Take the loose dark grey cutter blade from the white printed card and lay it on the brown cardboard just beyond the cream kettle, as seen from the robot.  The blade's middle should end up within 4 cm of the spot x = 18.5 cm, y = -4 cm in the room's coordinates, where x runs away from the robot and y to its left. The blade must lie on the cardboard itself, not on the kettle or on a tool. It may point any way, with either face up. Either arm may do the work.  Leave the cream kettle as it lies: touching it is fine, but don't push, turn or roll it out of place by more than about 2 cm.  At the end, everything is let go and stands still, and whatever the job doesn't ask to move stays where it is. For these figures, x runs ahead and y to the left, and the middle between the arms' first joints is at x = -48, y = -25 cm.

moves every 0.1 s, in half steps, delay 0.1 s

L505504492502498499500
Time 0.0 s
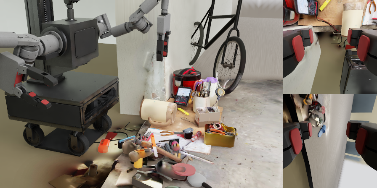C520 R392620586588536470534407489106e318562559 L534620773497600502463501407106e489556767

L512510487508494497500
L522520473511492496500
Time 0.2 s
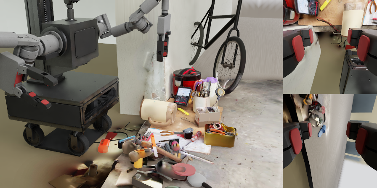C520 R392620586588536470534407489106e318562559 L535621772497600504465503406106e489556767

L526524461511492496500
L529530447512492491500
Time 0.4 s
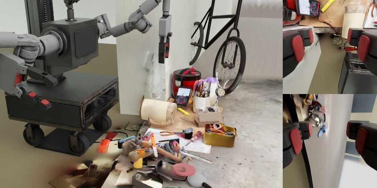C520 R392620586588536470534407489106e318562559 L538623769499600508468507406106e488556765

L530536438513492489500
L527540430510492488500
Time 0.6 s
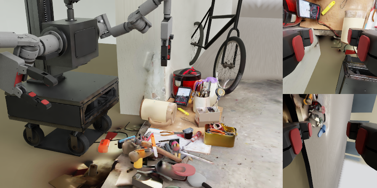C520 R392620586588536470534407489106e318562559 L541626762502599512471512405106e487555764

L526540426508492486500
L523544423507492485500
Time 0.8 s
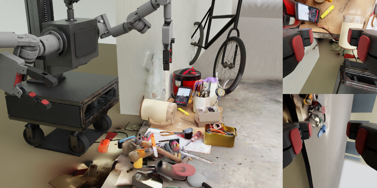C520 R392620586588536470534407489106e318562559 L544631755506599515474516405106e485556762

L520546422505492483500
L518550421503494484500
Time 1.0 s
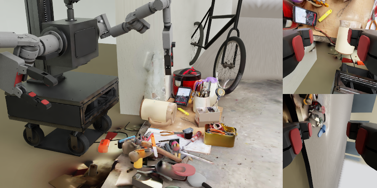C520 R392620586588536470534407489106e318562559 L546635746511598517478519404106e483555760

L517552419502494482500
L516554415498492482500
